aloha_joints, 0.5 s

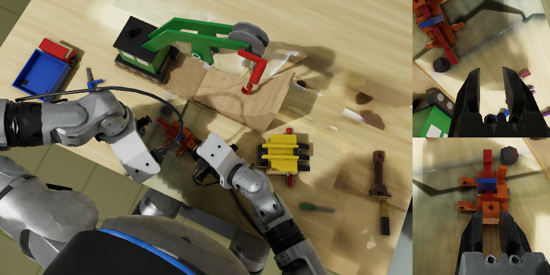R joints -20 -19 54 7 16 11 26, 212 73 16, 18 86 -47, 98 -22 -2, 17. L joints -52 93 -74 -45 3 25 -61, 172 185 74, 5 -7 -100, -87 49 -7, 24. Camera 107 -5 712, 19 9 -98, 43 -90 0
[-0.904, 1.625, -1.294, -0.777, 0.056, 0.444, -1.064, 0.29, -0.357, -0.337, 0.941, 0.118, 0.284, 0.199, 0.448, 0.20]

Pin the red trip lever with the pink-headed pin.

[-0.775, 1.829, -1.413, -0.878, 0.515, 0.134, -0.905, 0.30, -0.352, -0.330, 0.945, 0.156, 0.281, 0.161, 0.456, 0.03]
